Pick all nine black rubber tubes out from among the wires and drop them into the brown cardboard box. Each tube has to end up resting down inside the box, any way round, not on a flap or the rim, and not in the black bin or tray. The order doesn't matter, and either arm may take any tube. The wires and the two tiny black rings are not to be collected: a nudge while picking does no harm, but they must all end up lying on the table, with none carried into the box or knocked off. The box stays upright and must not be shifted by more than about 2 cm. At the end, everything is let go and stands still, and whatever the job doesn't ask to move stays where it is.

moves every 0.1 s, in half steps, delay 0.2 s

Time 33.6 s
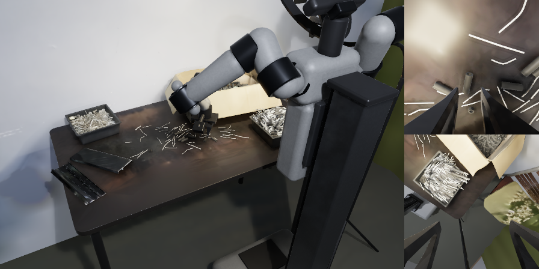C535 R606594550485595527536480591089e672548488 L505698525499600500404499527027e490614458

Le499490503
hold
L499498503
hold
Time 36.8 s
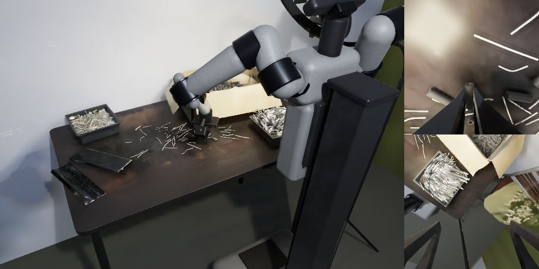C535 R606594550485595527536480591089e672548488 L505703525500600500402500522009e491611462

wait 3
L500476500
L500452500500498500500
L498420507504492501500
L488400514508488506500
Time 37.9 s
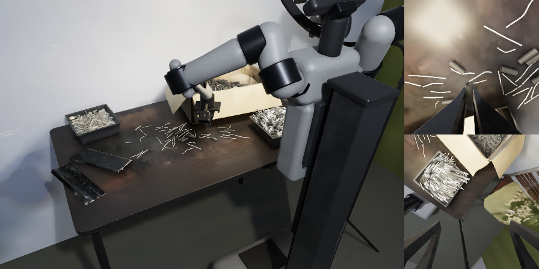C535 R606594550485595527536480591089e672548488 L508683527503600502401502513009e488598460

L501414599514476504500
L513422609513478502500
L513442618514478504500
L515452623514478504500
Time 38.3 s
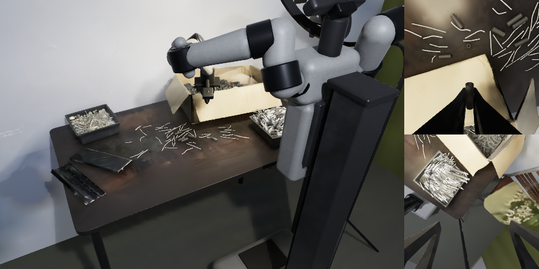C535 R606594550485595527536480591089e672548488 L507664544499599510400500496009e491586467

L519484624513480502500
L523508623511482501500
L521540598509484501500
L526566567506488498500
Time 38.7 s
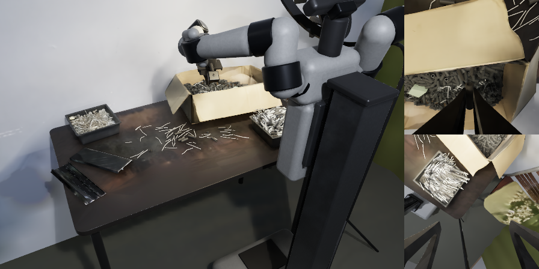C535 R606594550485595527536480591089e672548488 L508656569494598519402498480009e501586482

L522570541503492497500
L512558525503492497500
L509530514503494497520
L502510506502498499520
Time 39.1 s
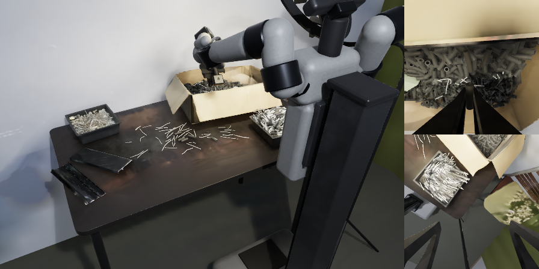C535 R606594550485595527536480591089e672548488 L511668581492597522404498472009e511594494

L499498504502500499512
L499498504
L499496504
L499496503
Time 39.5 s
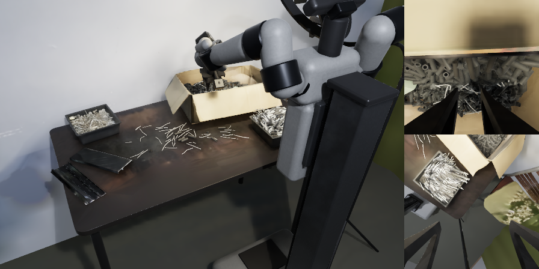C535 R606594550485595527536480591089e672548488 L511671582492597523404499471027e512596494

hold
hold
L500472487497494499500
L501446472495490497500
L492430442496484499500
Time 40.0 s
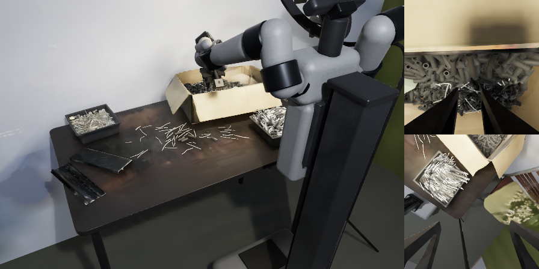C535 R606594550485595527536480591089e672548488 L512671582494597522405501470027e511595493

L487430414494478500500
L482472382489474499500
L479504370489470499500
L488536367488470495500
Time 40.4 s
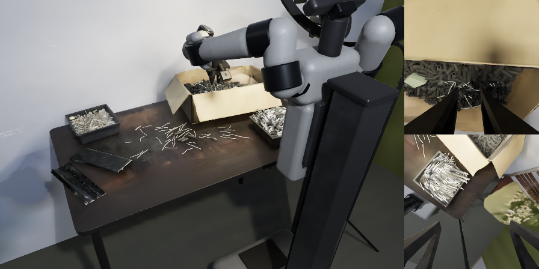C535 R606594550485595527536480591089e672548488 L515659569495598518409503459027e500588481

L489554371485470494500
L494570384487472494500e468512422
L500582391487472494500e476524432
L503600405485474494500
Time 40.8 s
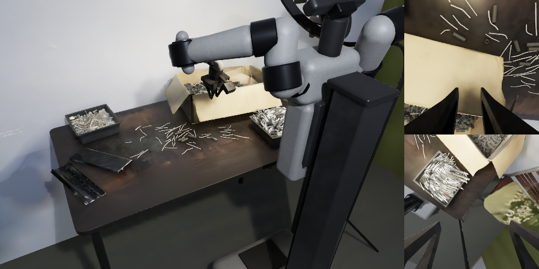C535 R606594550485595527536480591089e672548488 L514665545495599511419503441027e490583463

L502608422487478494500
L503594459494486496500
L506582479496492495500
L503564495
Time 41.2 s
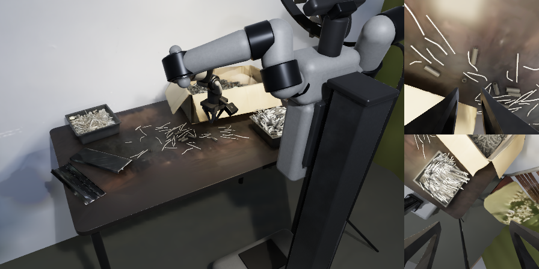C535 R606594550485595527536480591089e672548488 L514684528498600502430500428027e487589455

L503552497
L506528498
L504512499
hold
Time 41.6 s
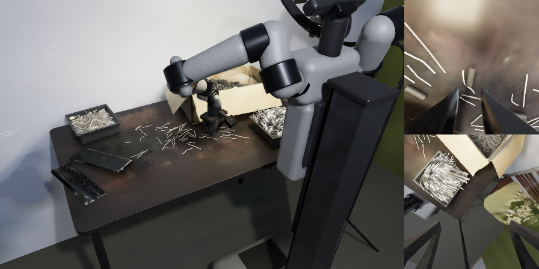C535 R606594550485595527536480591089e672548488 L514696526500600501432500426027e487596456

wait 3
L502510499
L501520497
L503522495
L504522492
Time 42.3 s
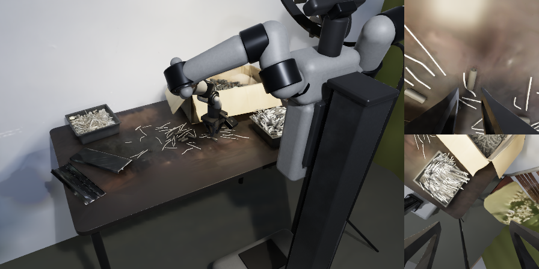C535 R606594550485595527536480591089e672548488 L514698527500600501432501427027e488597456

L503518497
L501516497
L501510497
L503508497
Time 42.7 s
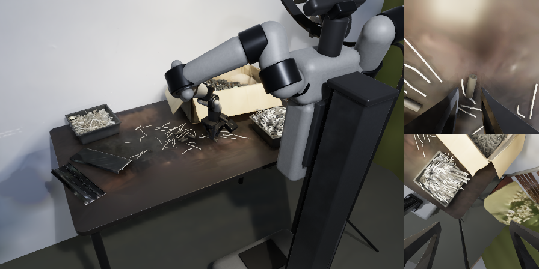C535 R606594550485595527536480591089e672548488 L514701526500600501432501426027e488599457

L502504499500500500480
L502504499498500501480
L501502497498500501492
hold
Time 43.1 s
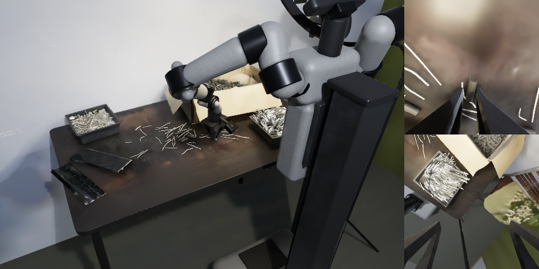C535 R606594550485595527536480591089e672548488 L514702526500600501432501426012e488600457

hold
hold
L501478497
L501456497
L501434496
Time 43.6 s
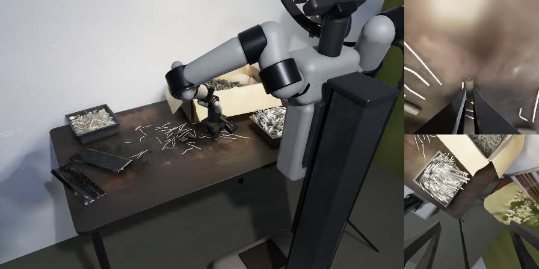C535 R606594550485595527536480591089e672548488 L515702526500600501432500426008e488599457

L492418501
L492446501
L496480499
hold
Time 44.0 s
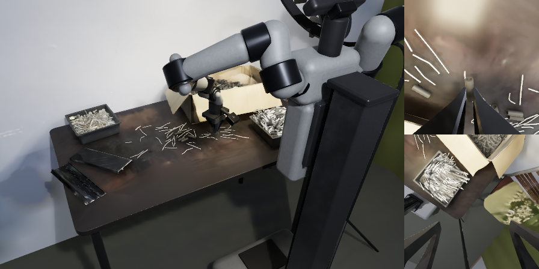C535 R606594550485595527536480591089e672548488 L516692525500600500432500426008e487594455

L502502493
L502500493
L502500493
L501500496
hold
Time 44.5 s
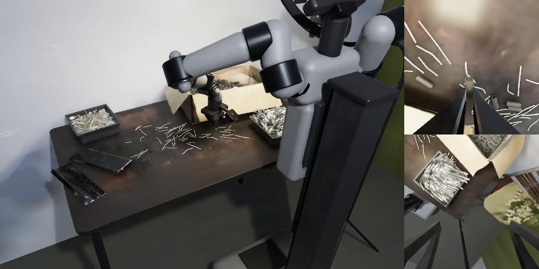C535 R606594550485595527536480591089e672548488 L514689527499600501433500426008e487592455

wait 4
L501476502
L499452504
L494428521505498503500
L483410544510494505500
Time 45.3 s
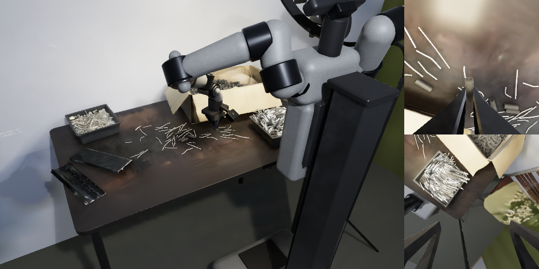C535 R606594550485595527536480591089e672548488 L515688525500600499433500426008e487591454

L478406568514492504500
L473410585514492504500
L473420597513492506500
L473430604513492506500
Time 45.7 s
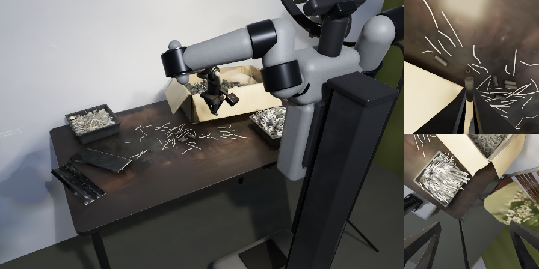C535 R606594550485595527536480591089e672548488 L514673531500600503434502425008e487585453

L477446611514494504500
L476456613513492502500
L476488615511492503500
L477512617512494505500e535554581
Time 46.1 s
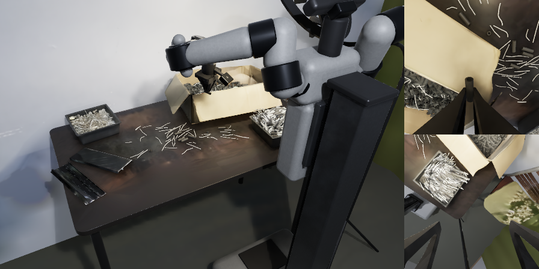C535 R606594550485595527536480591089e672548488 L506658554495599513440508420008e490584463

L489546588509496503500e534560567
L500574557506496500500
L504572537506498498500
L500556527506498500500
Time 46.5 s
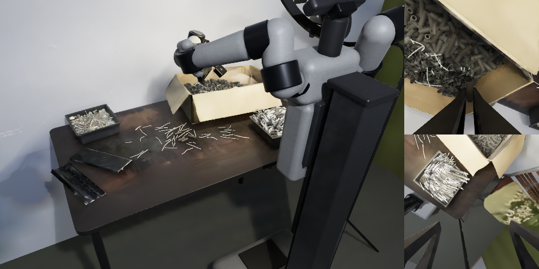C535 R606594550485595527536480591089e672548488 L500661575490597521444512418008e496592477

L504528518504500501512
L504504513504500499512
L499492511504498499508
L496494508
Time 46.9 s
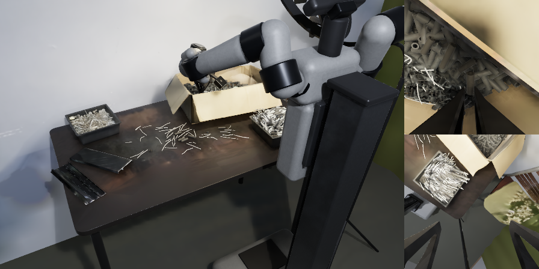C535 R606594550485595527536480591089e672548488 L501672577491597521445512418015e499599481

L496496508
L496496508
L498496507
L499496504
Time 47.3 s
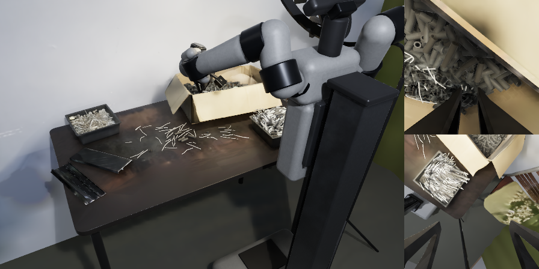C535 R606594550485595527536480591089e672548488 L501672578491597521445513417019e499599481

L499496503
hold
hold
hold
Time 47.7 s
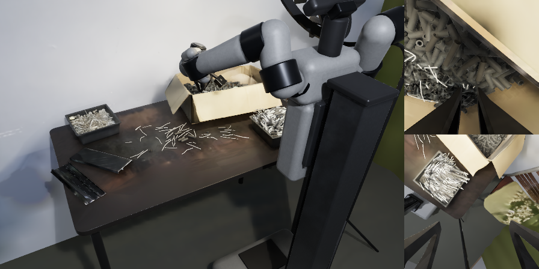C535 R606594550485595527536480591089e672548488 L501672578491597522445514418019e498598480

L494478483
L491454465497498499500
L480440431494494496500
L470440407492492496500
L462464382489490497500
L458484371488488495500
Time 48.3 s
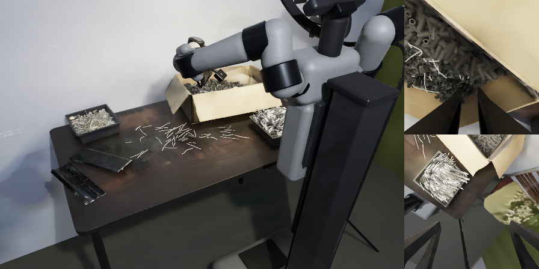C535 R606594550485595527536480591089e672548488 L501662571494597522447516417019e493593472

L462522371487490494500
L464552377489490493500
L475584397491490490500
L485608410488490489500
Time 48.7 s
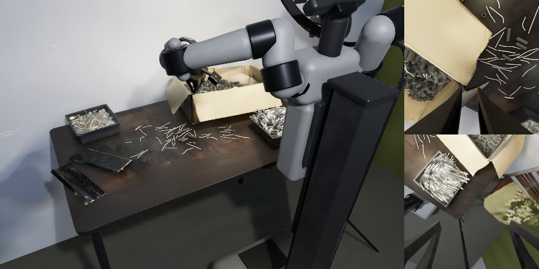C535 R606594550485595527536480591089e672548488 L493659548495599516452512413019e486584455

L492618435489492491500
L498618454491492492500
L500602475494494496500
L511588488494498496500e502560512
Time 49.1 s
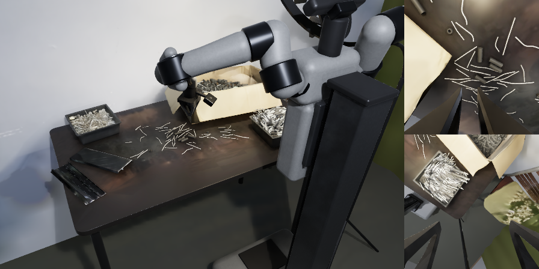C535 R606594550485595527536480591089e672548488 L489679533501599511458510410019e485588447

L512566498e504552511
L511556496
L508534493
L508514498
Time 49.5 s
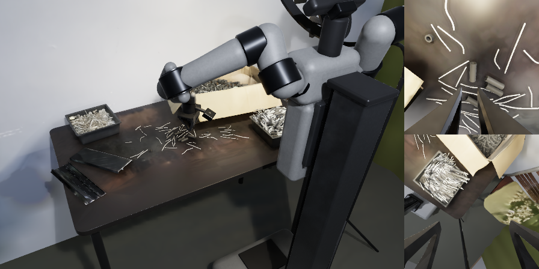C535 R606594550485595527536480591089e672548488 L489694531502600509461509408019e485598450

L506504498
L503504497
L503504497
L501504497
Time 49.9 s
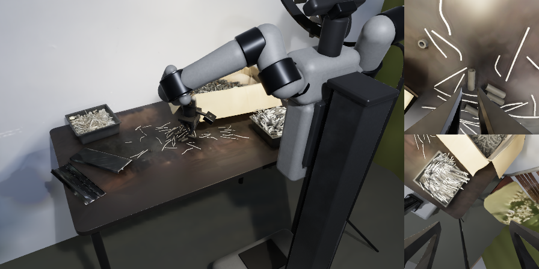C535 R606594550485595527536480591089e672548488 L490697531502600508461508408019e485600450

L501502497
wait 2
L504510499
L503520497
L505526496
L503522497
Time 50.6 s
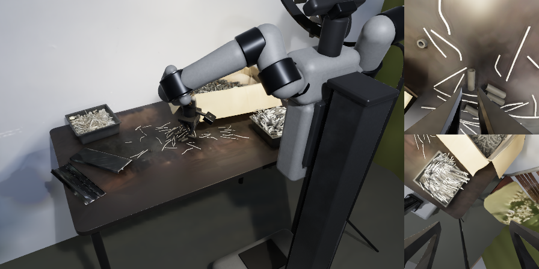C535 R606594550485595527536480591089e672548488 L490698531502600508460508409019e486600451

L502516499
L503514501
L503510501
L501506502
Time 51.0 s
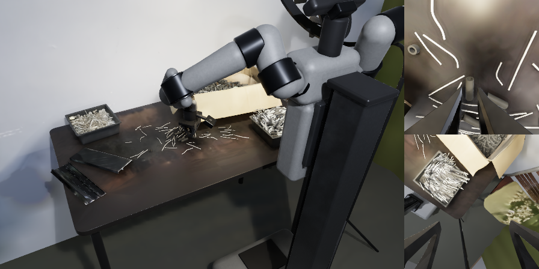C535 R606594550485595527536480591089e672548488 L490701530502600508460508409019e486603451

L499502503500500500488
L498502501500500500488
hold
hold
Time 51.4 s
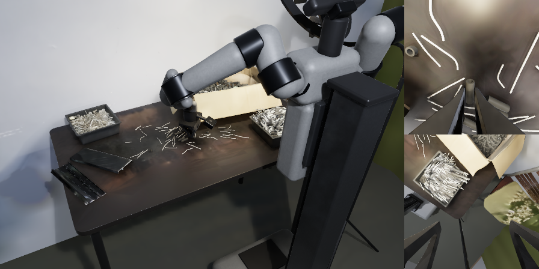C535 R606594550485595527536480591089e672548488 L490702531502600508460508409010e486603452

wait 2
L499478498
L499454496
L498432492
L492416494
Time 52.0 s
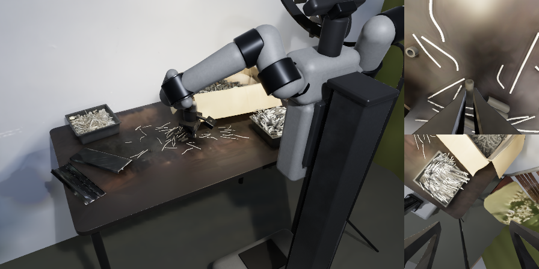C535 R606594550485595527536480591089e672548488 L491701530503600508460508409009e486602451

L492446494
L494482494
L499500492
L505504490
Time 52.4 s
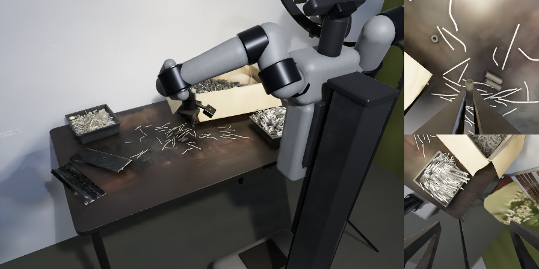C535 R606594550485595527536480591089e672548488 L490688531502600510460510409009e485595448

L502502493
L502502493
L501500496
hold
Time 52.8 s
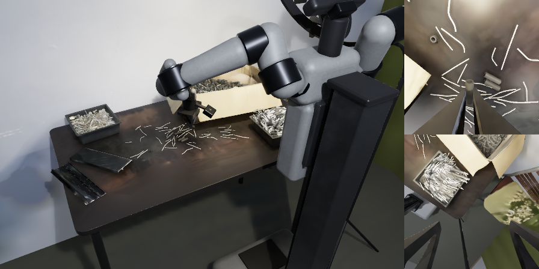C535 R606594550485595527536480591089e672548488 L490689531502600509460509409009e485595448

hold
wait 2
L500472500
L500446500
L501414516
